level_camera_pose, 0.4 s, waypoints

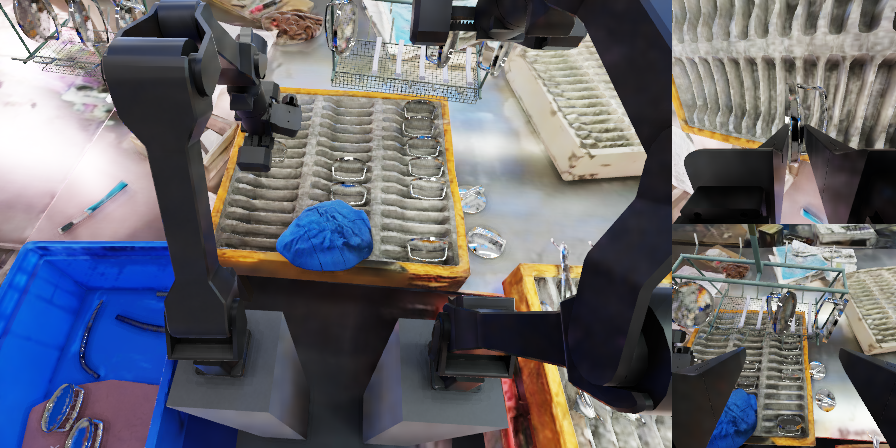R 183 259 463, 5 66 75, 100 -1 -6, 86. L -147 558 566, 1 96 30, -6 30 -95, 11. Camera 737, 0 84 54, 100 -1 0
R546565366505566575600499494086 L463640391501596530494530405011

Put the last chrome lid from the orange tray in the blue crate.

R546565366505566575600500494086 L432629366490595528531530410004
